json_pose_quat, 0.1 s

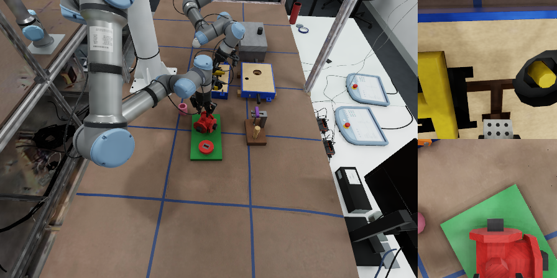R 355 -381 130, 1 0 -100, 92 -39 1, 42. L 366 -14 102, -48 -6 -88, -7 -99 10, 34. Camera 421 -1147 986, -3 58 -82, 100 6 1
{"right": {"position": [0.355, -0.381, 0.130], "rotation": [0.001, 0.835, 0.550, 0.004], "gripper": 0.042}, "left": {"position": [0.366, -0.014, 0.102], "rotation": [0.041, 0.968, -0.047, -0.244], "gripper": 0.034}}

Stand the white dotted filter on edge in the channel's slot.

{"left": {"position": [0.365, -0.016, 0.095], "rotation": [0.040, 0.968, -0.050, -0.244], "gripper": 0.000}}
